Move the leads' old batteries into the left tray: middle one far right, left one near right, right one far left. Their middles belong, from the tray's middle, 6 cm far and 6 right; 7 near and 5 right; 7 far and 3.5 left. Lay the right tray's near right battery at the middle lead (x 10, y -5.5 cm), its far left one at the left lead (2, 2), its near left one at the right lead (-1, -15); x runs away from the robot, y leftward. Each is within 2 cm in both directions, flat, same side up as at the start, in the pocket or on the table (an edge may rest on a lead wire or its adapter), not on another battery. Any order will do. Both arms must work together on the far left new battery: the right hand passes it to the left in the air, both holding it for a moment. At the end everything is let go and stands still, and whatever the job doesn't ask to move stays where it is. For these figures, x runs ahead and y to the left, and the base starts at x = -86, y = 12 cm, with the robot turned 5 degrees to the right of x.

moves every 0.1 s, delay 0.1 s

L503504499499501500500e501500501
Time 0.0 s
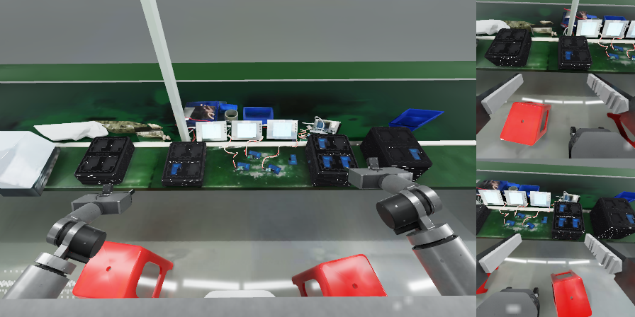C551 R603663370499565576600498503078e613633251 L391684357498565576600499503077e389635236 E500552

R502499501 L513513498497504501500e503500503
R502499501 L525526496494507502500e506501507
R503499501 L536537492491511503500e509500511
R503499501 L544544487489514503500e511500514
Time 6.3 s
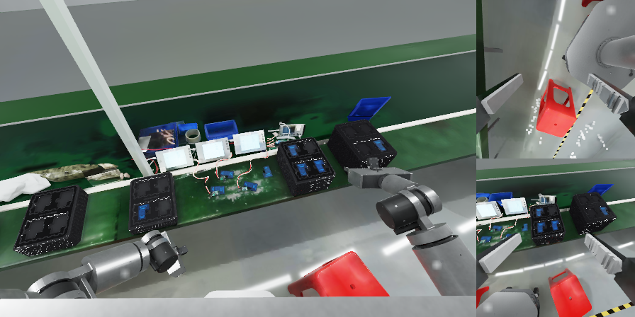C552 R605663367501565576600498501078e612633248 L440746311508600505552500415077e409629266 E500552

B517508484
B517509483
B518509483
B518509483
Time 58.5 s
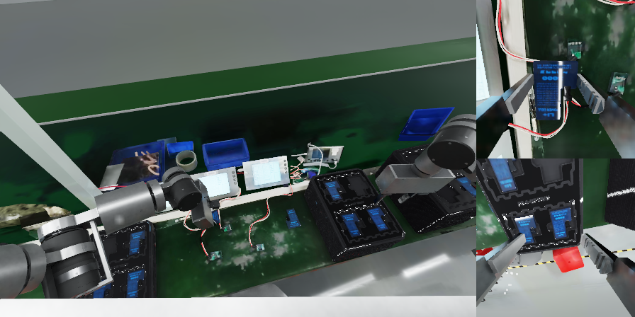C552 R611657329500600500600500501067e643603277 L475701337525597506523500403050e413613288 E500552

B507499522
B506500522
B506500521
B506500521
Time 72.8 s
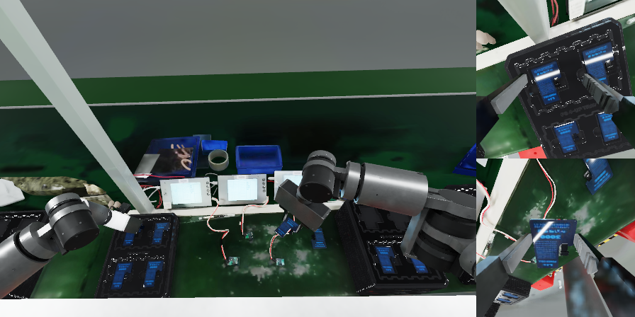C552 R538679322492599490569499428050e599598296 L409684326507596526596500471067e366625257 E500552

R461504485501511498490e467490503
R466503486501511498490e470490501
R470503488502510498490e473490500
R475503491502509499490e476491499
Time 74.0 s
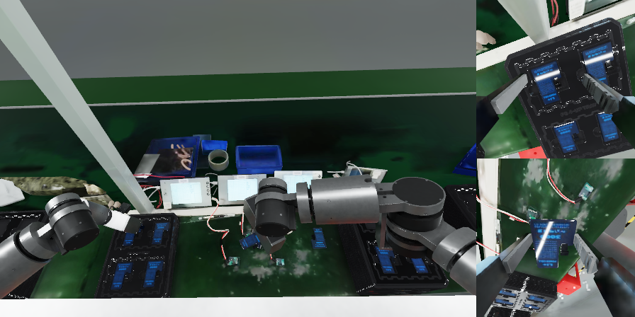C552 R513681312494600497544500410050e576590296 L409684326507596526596500471067e367626257 E500552

hold
L510504498500503499500e505503499
L537511494501511497500e518509496
L571516488503519493500e535516491
L600515481505526490500e549519486
L619506476508530488500e559517484
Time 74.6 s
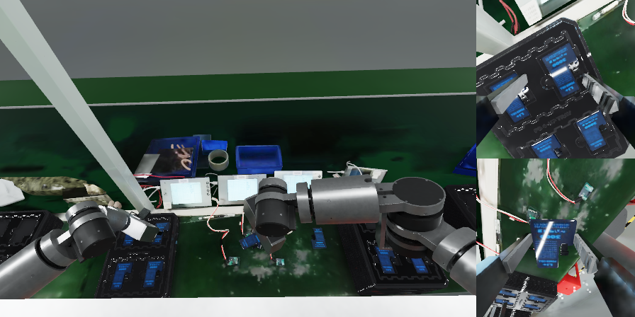C552 R513681312494600497544500410050e576590296 L431688322520595526587495451067e376629255 E500552

L627493473511530487500e563512483
L624479474514528487500e562506483
L610469478515525488500e556501485
L585468483513518490500e543498488
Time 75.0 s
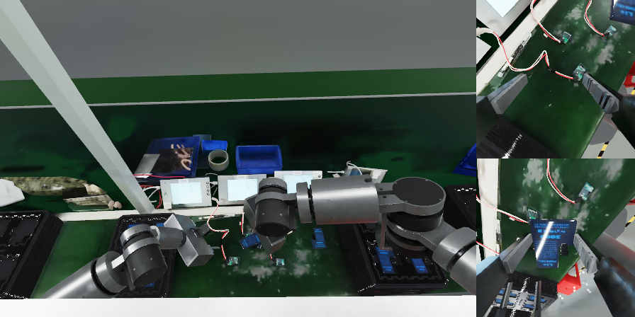C552 R513681312494600497544500410050e576590296 L483684312548584527556495417067e401634248 E500552

L550477490508510493500e526498493
L518491496503504497500e509499497
L503499499
hold
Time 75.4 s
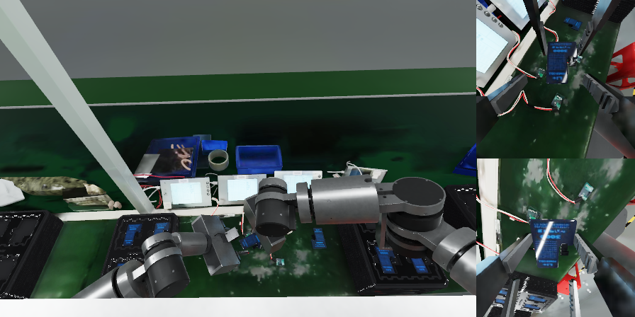C552 R513681312494600497544500410050e576590296 L501676308558577528544499410067e411633246 E500552

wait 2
L505506501e500500505
L513516503e499498515
L514517505e499497517
L506509503e500499509
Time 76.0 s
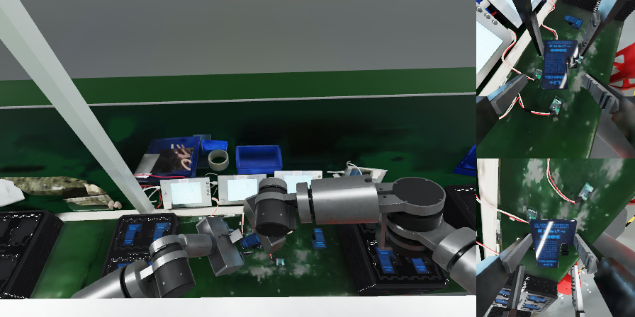C552 R513681312494600497544500410050e576590296 L504681309558577528544499410067e411633248 E500552

L501502501
hold
hold
hold
L500500501500500500485
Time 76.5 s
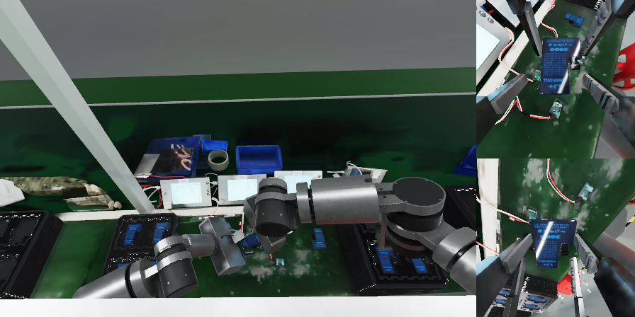C552 R513681312494600497544500410050e576590296 L505682309558577528544500410067e411632250 E500552

L501499501500500500485
L501500501500500500460
L500500500500500500462
L500500500500500500483
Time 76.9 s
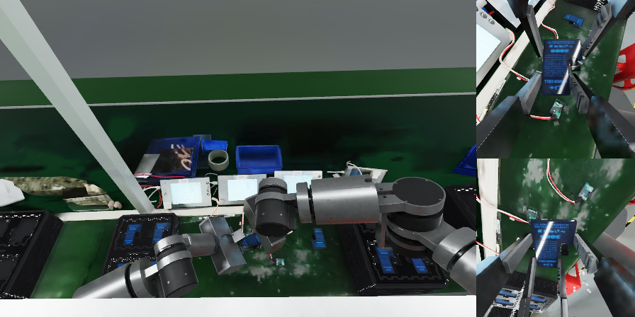C552 R513681312494600497544500410050e576590296 L505682309558577528544500410032e411632250 E500552

L500501500500500500484
L500501500500500500484
L500500500500500500484
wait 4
R500501500500500500517
R500501500500500500517
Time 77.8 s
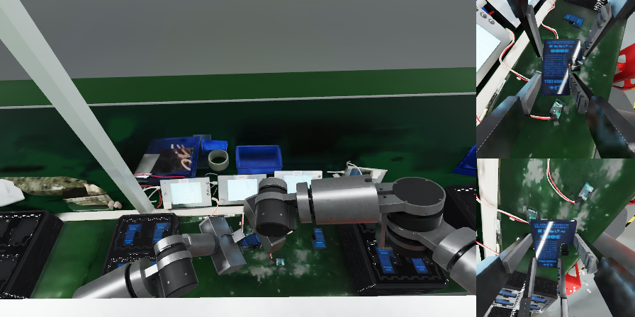C552 R513681312494600497544500410055e576590296 L505682309558577528544500410032e411632250 E500552

R500501500500500500506
hold
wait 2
R503495502
R506490503
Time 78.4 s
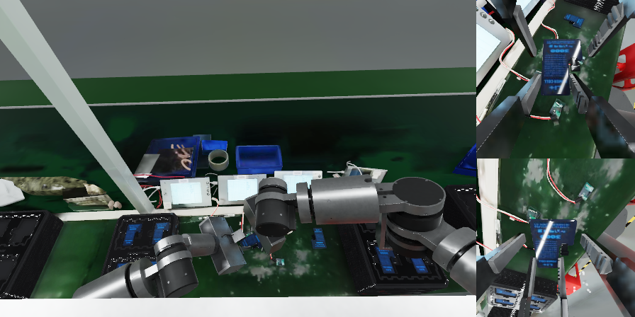C552 R514681312495600497544500410067e577590297 L505682309558577528544500410032e411632250 E500552

R507489504
R506490504e508508498
R503494502e504511496
hold
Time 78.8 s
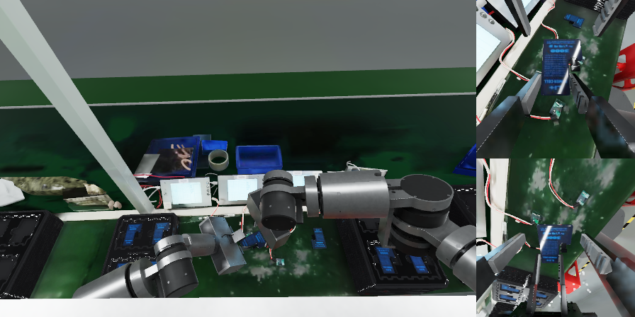C552 R516676313494600498544500410067e580590298 L505682309558577528544500410032e411632250 E500552

hold
hold
L500503500500501501490e500500502
L499508499500506502490e498499507
L497515497499511502490e494498513
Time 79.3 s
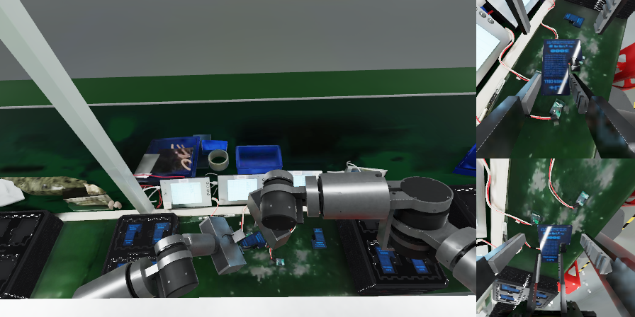C552 R516676313495600498544500410067e580590297 L505682309558577526542500409032e411632252 E500552

L495519498499513502490e492497518
L492521500499515502490e490495522
L490520502499516501490e489493525
L488516506499515500490e489492526
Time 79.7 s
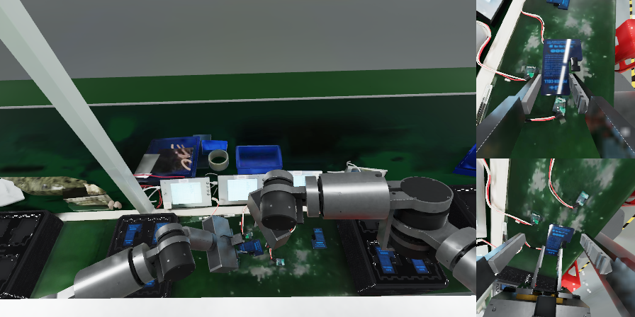C552 R516676313495600498544500410067e580590297 L503691308560579512520500402032e407630259 E500552

L487512509499513499490e489491525
L488507512499510498490e490491523
L489503513500507497490e491492519
L492501512501505497490e492494514
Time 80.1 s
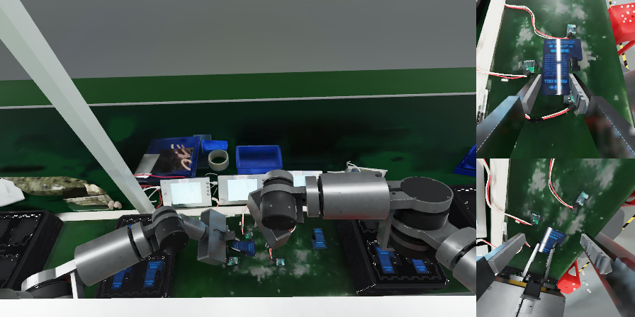C552 R516676313495600498544500410067e580590297 L497695311562578500502499400032e403627269 E500552

L495501508e495496509
L498500503e498499504
hold
hold
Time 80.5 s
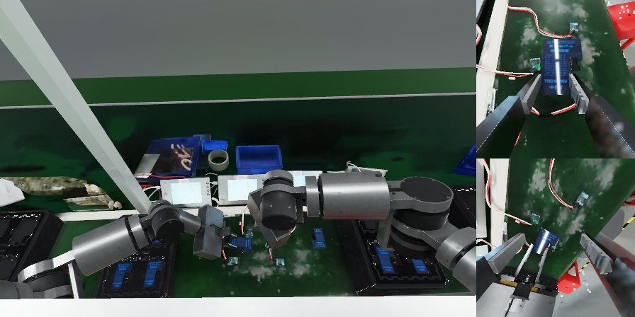C552 R516676313495600498544500410067e580590297 L495695314564577499499500400032e402625273 E500552

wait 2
L500506500500502500490
L500510500500504500490
L501510501500504500490
L501509501500504500490
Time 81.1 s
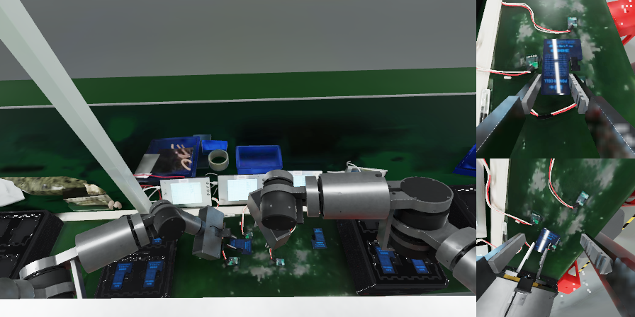C552 R516676313495600498544500410067e580590297 L495698314563577496495500400032e402624274 E500552

L501508500500503499490
L501507500500502499490
L500506500499502500490
L500505501500502500490
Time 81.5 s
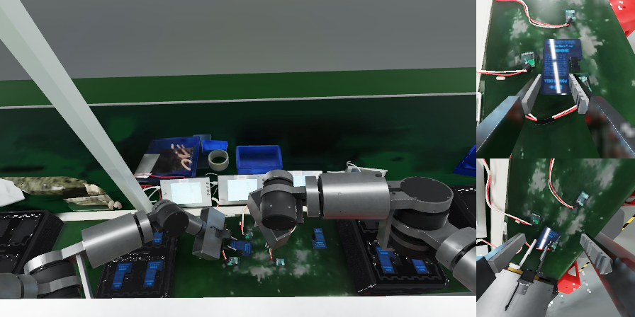C552 R516676313495600498544500410067e580590297 L495702314564577493490499400032e405622276 E500552

L501505501500502500490
L501505500500502500490
L501504500500502500490
L500504500
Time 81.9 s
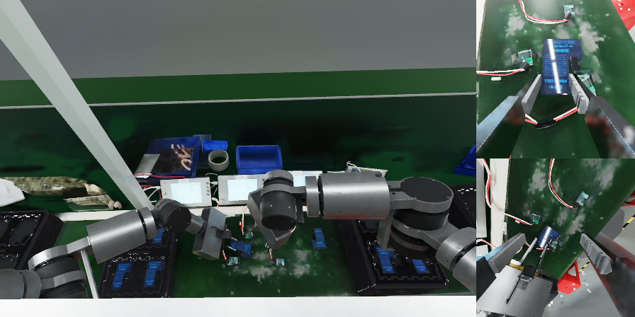C552 R516676313495600498544500410067e580590297 L495704314563577491487499401032e407621278 E500552

L501504500500501500490
L501504500
L501503500500502500490
L500503500
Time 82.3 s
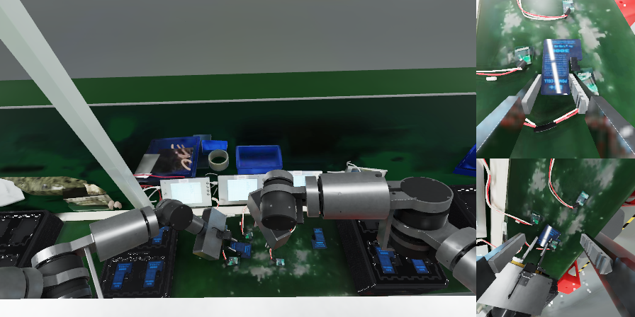C552 R516676313495600498544500410067e580590297 L495705314563577490485499401032e409620279 E500552

L501502501
L500502500
L500502500500501500490
L501503500
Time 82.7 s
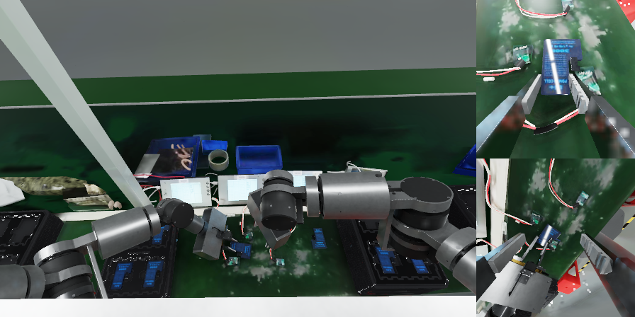C552 R516676313495600498544500410067e580590297 L495706314563577489484499401032e410619280 E500552

L501502501500501500490
L500502500
L501502500500501500490
L501503500
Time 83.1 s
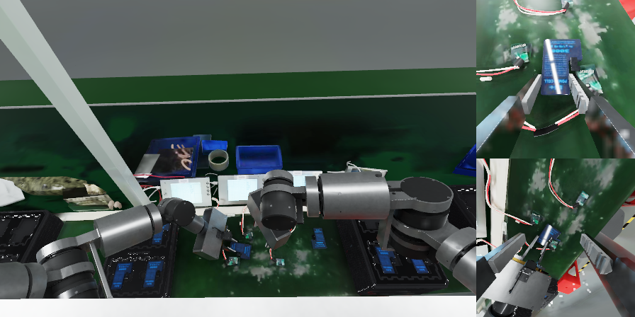C552 R516676313495600498544500410067e580590297 L495707314562577488482499402032e411618281 E500552

L501502501500501499490
L500502500
hold
Le501497505
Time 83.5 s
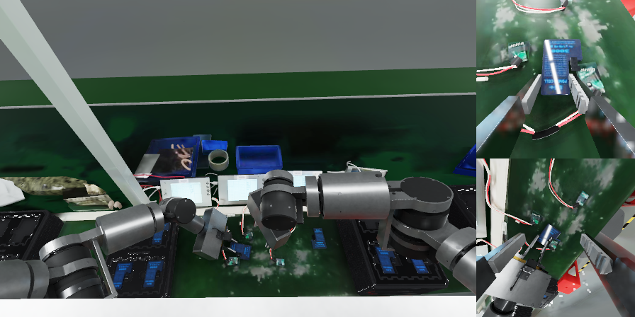C552 R516676313495600498544500410067e580590297 L495708314563577487481499402032e413616282 E500552

Le500497505
hold
hold
hold
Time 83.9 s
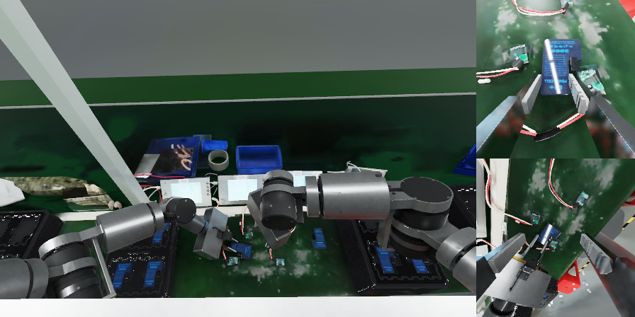C552 R516676313495600498544500410067e580590297 L496708314563576487481499402032e413616282 E500552

hold
hold
hold
hold
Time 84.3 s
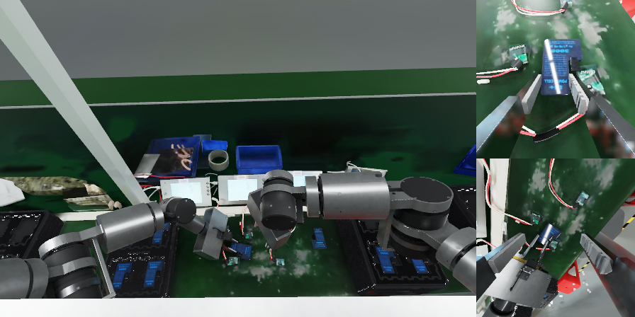C552 R516676313495600498544500410067e580590297 L496708314563576487481499402032e413616283 E500552

L500501501
L500502502
L501503502
L501504501
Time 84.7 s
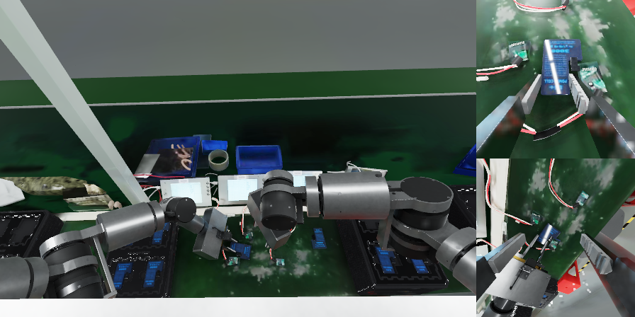C552 R516676313495600498544500410067e580590297 L495709314563577487481499402032e414615283 E500552

L501502500500501500514
L501501500500501500511
hold
hold
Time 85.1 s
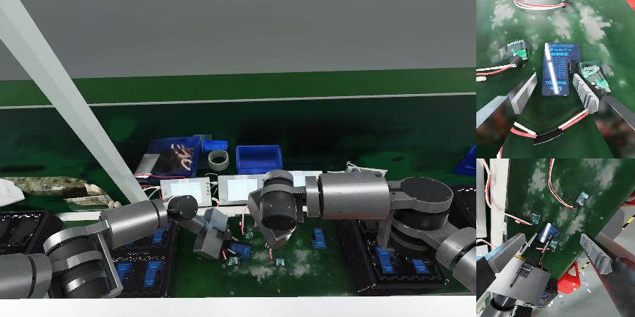C552 R516676313495600498544500410067e580591297 L495709314563577487480499402043e416613284 E500552

hold
hold
L500494500
L500488500
L497489498
